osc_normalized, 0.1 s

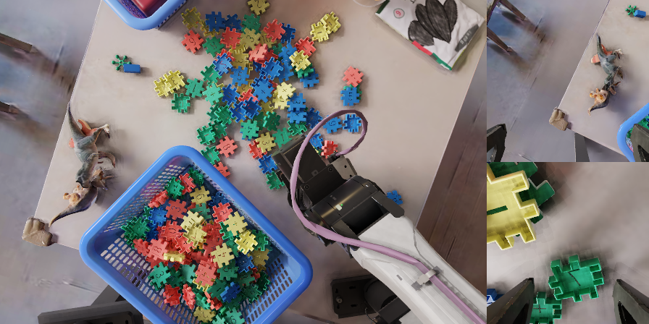R 252 -163 21, -2 -1 -100, -92 -40 3, 55. L 270 352 314, 48 1 -88, -1 -100 -1, 90. Camera 350 -29 550, -7 -5 -100, -12 -99 6

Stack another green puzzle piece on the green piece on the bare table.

[0.001, 0.003, 0.003, 0.002, -0.004, 0.000, -0.26, 0.000, 0.000, 0.000, 0.000, 0.000, 0.000, -1.00]
